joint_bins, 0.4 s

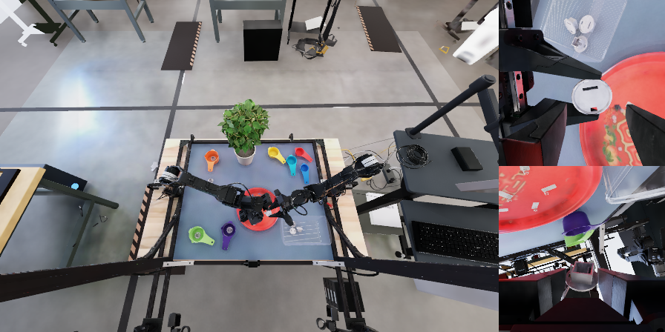R joints 20 84 28 34 0 19, -141 -84 140, -32 87 -38, -93 -21 30, 32. L joints -17 114 91 -26 -5 56, -137 -55 161, -10 -66 -74, -36 72 -59, 42. Camera -301 19 1035, 43 0 -90, 0 -100 0

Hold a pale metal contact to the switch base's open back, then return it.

128 128 128 128 128 128 0 128 121 114 127 130 108 90
